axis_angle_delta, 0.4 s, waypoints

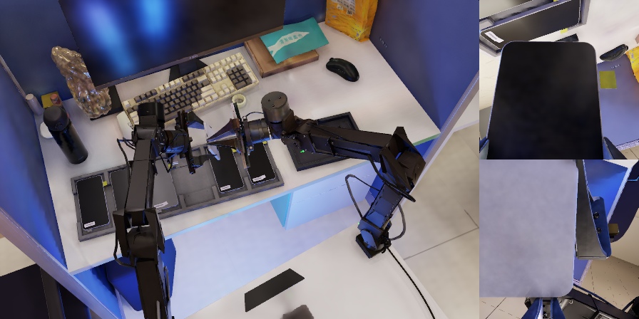R 360 -8 256, 35 92 -18, -90 28 -33, 7. L 405 -24 182, -6 -83 -55, 90 -28 33, 76. Camera -226 225 1209, 45 -24 -86, -48 -88 -1

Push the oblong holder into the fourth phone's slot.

right rotation: -0.57 -0.21 -0.79 0.4; gripper: 4.1
left position: 0.0 0.0 0.0; rotation: -0.65 0.43 -0.63 0.4; gripper: 6.2
